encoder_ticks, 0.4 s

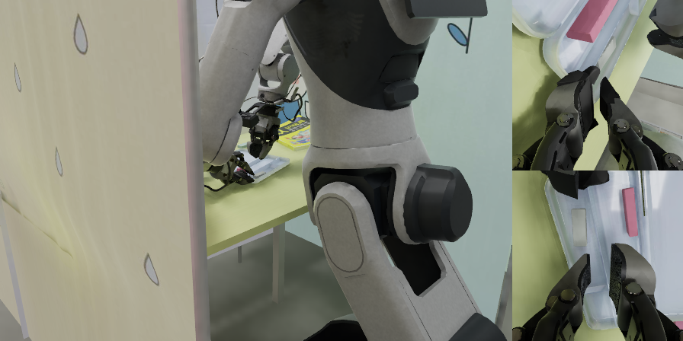R joints 22 -82 -59 -104 -3 -4 16, 301 -25 52, -3 32 -95, 100 7 0, 16. L joints 78 -64 -58 -82 3 -11 -65, 271 38 23, -9 -87 -49, -11 -48 87, 0. Camera -629 860 484, 68 -64 -35, -69 -73 0
2301,1116,1381,869,2019,2007,2227,16,2935,1319,1383,1109,2086,1919,1313,0

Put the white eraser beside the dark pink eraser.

2288,1103,1391,853,2030,2042,2233,16,2936,1321,1384,1107,2089,1924,1314,0
